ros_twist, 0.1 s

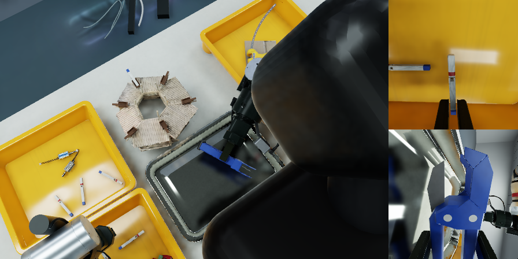R 221 -38 53, -41 84 -36, -16 32 93, 47. L 218 368 50, 2 2 -100, -7 100 2, 6. Camera 89 156 891, 28 -19 -94, -57 -82 0

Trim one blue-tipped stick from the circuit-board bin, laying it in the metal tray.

right_twist: {linear: {x: 0.000, y: 0.000, z: 0.000}, angular: {x: 0.00, y: 0.00, z: 0.00}}
right_gripper: {position: 0.043}
left_twist: {linear: {x: 0.014, y: -0.083, z: 0.020}, angular: {x: 0.06, y: -0.04, z: -1.22}}
left_gripper: {position: 0.000}
